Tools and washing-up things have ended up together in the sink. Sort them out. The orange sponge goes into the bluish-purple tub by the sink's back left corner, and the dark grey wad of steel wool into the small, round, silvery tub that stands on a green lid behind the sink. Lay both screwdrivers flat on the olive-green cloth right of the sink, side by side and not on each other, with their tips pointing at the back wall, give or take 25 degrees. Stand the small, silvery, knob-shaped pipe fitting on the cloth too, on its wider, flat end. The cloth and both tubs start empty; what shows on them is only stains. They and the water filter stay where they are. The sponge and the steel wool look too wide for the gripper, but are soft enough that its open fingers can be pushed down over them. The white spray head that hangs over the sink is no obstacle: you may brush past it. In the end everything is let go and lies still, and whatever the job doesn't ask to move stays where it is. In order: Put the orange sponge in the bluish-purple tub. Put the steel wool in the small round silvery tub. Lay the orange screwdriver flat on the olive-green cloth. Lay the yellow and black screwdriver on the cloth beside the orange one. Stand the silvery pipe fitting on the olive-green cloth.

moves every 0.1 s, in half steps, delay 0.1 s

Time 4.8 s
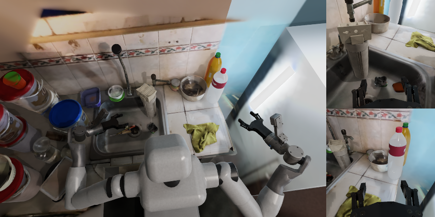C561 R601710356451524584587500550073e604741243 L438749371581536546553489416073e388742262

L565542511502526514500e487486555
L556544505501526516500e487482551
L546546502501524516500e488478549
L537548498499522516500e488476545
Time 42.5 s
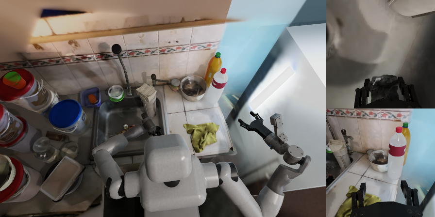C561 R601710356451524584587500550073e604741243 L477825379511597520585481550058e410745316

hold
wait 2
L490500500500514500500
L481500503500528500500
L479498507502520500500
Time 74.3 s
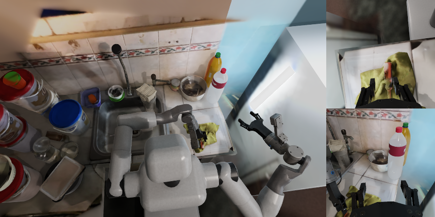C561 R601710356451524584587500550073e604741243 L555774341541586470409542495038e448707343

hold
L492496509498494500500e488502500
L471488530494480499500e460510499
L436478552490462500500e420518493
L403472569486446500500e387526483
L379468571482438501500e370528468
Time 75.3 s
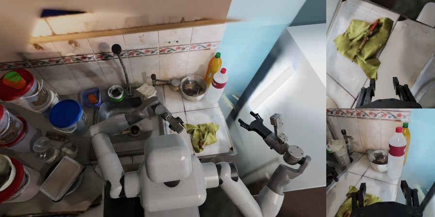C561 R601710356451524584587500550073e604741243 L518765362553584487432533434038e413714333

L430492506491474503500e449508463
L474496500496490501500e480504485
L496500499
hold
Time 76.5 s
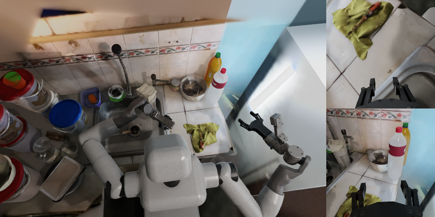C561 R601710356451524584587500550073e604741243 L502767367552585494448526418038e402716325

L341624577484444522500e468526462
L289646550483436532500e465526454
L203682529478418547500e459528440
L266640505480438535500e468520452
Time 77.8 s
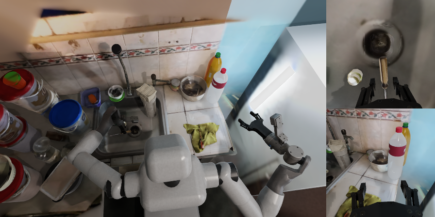C561 R601710356451524584587500550073e604741243 L421818380509600502523500403038e390725308

L499532494
L499522494
L499522496
L500526500
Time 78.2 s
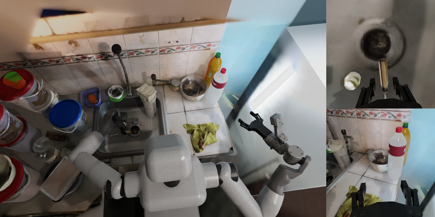C561 R601710356451524584587500550073e604741243 L421822380509600502523500403038e390727308

L502530498e508502512
L502528498e508500512
L496518499
L498508500
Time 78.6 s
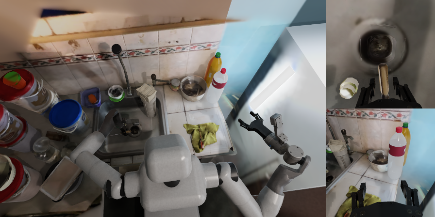C561 R601710356451524584587500550073e604741243 L421827380509600502523500403038e392727309

L500506500
L500504500500500500462
L500504498500500500462
L498502498498500502475
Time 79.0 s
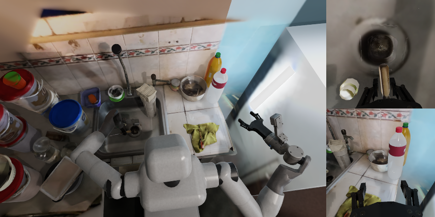C561 R601710356451524584587500550073e604741243 L421828380509600502523500403022e392728310

L498502498498500502482
L500502498500500500482
L500502498500500500482
L498490498
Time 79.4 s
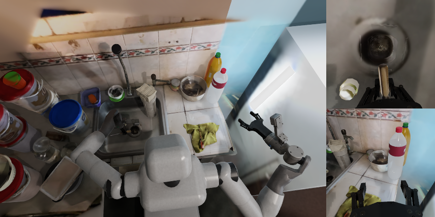C561 R601710356451524584587500550073e604741243 L421828380509600502523500403019e392727310

L498478498
L498468502
L499472506
L501472506
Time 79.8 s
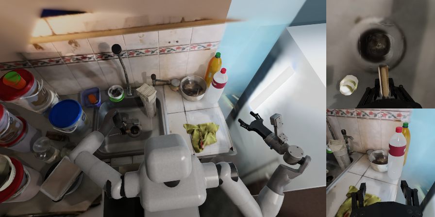C561 R601710356451524584587500550073e604741243 L421825379509600501523499403019e391726309

L501468504
L499464506
L499472506
L501484506e495482503
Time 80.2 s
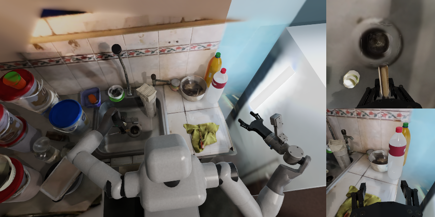C561 R601710356451524584587500550073e604741243 L421820379509600501523499403019e390724309

L501492504e497486504
L497494504
L499496504
L499496504
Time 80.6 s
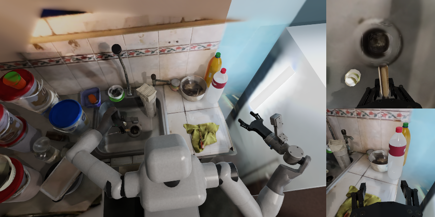C561 R601710356451524584587500550073e604741243 L421819379509600501523499403019e389722309

L499496504
L500496502
hold
hold
hold
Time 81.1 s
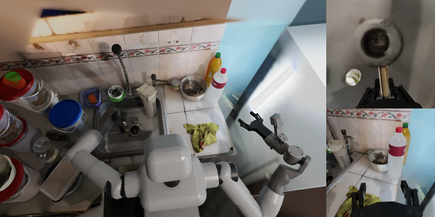C561 R601710356451524584587500550073e604741243 L421818379509600501523499403019e389722309

hold
L525488510502506498490e503498507
L593452528510524491490e513492520
L680402540519548485490e524482539
L744356535528568480490e533472554
L769326503532582481490e542460562
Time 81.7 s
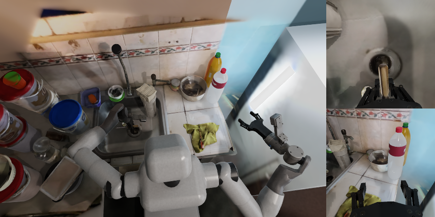C561 R601710356451524584587500550073e604741243 L444806385516598507500507400019e392719314

L760316459535588486490e547452561
L730328423536586492490e547448557
L681358403533576497490e545450546
L627398406528562501490e537458535
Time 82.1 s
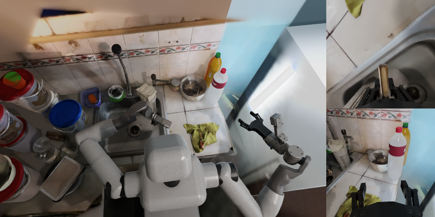C561 R601710356451524584587500550073e604741243 L492772375531594516447531421019e401711325

L570440435518538501490e523472520
L525476470508516501490e509488508
L505494493
hold
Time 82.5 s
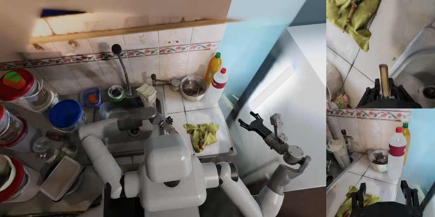C561 R601710356451524584587500550073e604741243 L505761364535592519431539439019e406706329

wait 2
L513504496498506500490e511502508
L547514488498518502490e536502524
L588530474498534502490e570504542
L621542454497548504490e599506551
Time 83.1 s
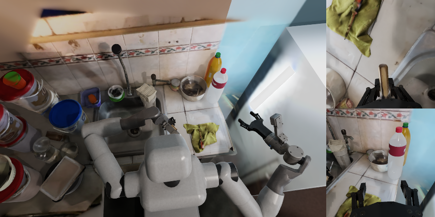C561 R601710356451524584587500550073e604741243 L512763362536592515425538446019e411706332

L634550439497556506490e619506550
L634552425499558506490e627506542
L616548424499552504490e617506528
L591540430499542504490e597506514
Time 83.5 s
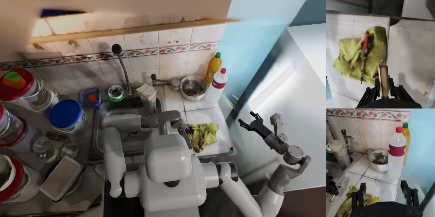C561 R601710356451524584587500550073e604741243 L538771349536593500409535479019e432707341

L554526456499524504490e564504507
L523512482500508502490e526502502
L504506499
hold
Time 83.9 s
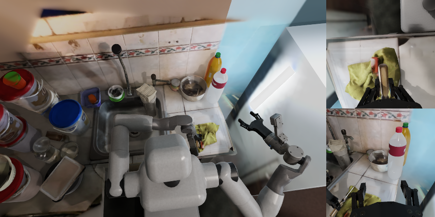C561 R601710356451524584587500550073e604741243 L547775341534594494406534493019e444707343

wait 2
L500514500
L502526502
L500530500
L500530498e504492501
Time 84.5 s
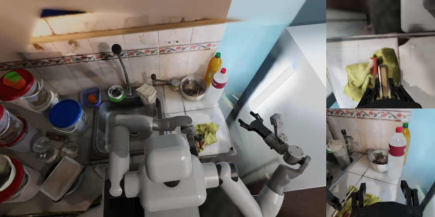C561 R601710356451524584587500550073e604741243 L547779342534594495406534493019e444708343

L500530498e506488501
L498518502
L498516502
L500518500
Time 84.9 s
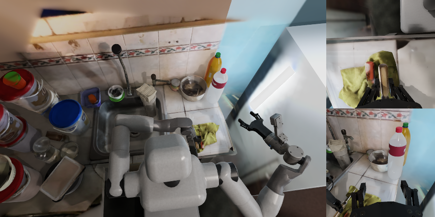C561 R601710356451524584587500550073e604741243 L548783342534594494406534493019e445708343

L500514498498502500514
L500506498498502500513
L500500500500500500511
hold
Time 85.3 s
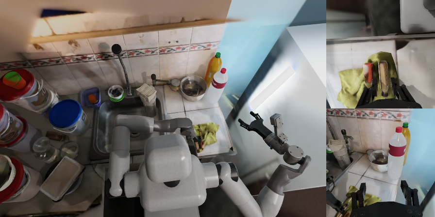C561 R601710356451524584587500550073e604741243 L548785342534594494406534494030e445708343

hold
hold
hold
L498488500
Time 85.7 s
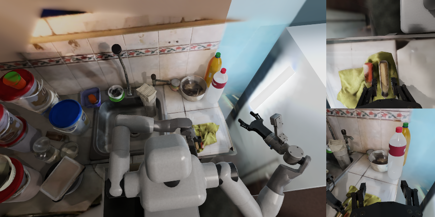C561 R601710356451524584587500550073e604741243 L548785342534594494406534493030e445708343

L498476500
L498470502
L497476504
L495476503500498500524
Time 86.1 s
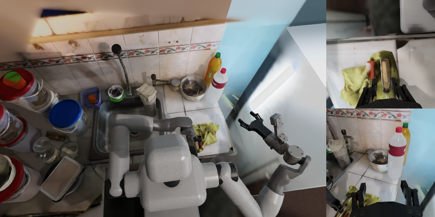C561 R601710356451524584587500550073e604741243 L547781341534594494406534494030e444706343

L495472503500500500524e496468501
L497468504500500500515e496464499
L495478507
L498490502
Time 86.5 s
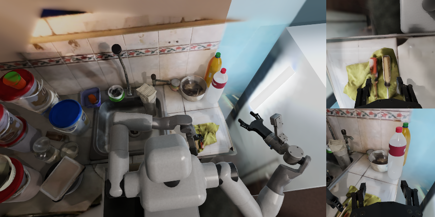C561 R601710356451524584587500550073e604741243 L547776342534594493406534493054e444702343

L498496502
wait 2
L498498502498496498500e492502499
L492494509489486492500e474510498
L486490520478472484500e448520495
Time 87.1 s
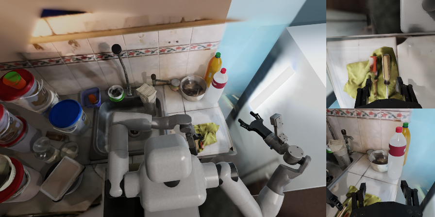C561 R601710356451524584587500550073e604741243 L546775342535593493407534491054e441702342

L476486534469456477500e425530487
L461484548462444473500e404538478
L444484566456434470500e392544466
L426490581456426470500e384544452
